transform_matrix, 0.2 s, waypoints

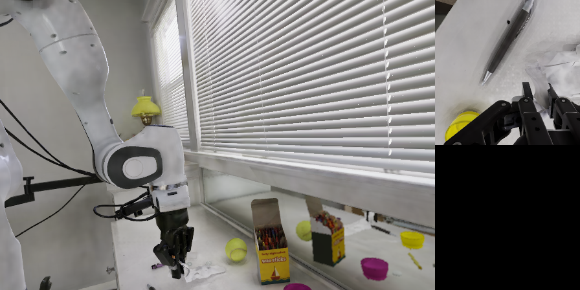R 320 146 62, 2 3 -100, 68 73 3, 20. Camera 259 -530 391, 26 96 -6, 96 -27 -9
matrix: -0.734 0.679 0.019 0.320 0.679 0.734 0.027 0.146 0.004 0.032 -0.999 0.062; gripper: 0.020

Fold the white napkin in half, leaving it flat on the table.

matrix: -0.727 0.686 0.000 0.324 0.686 0.727 0.002 0.142 0.002 0.002 -1.000 0.068; gripper: 0.000
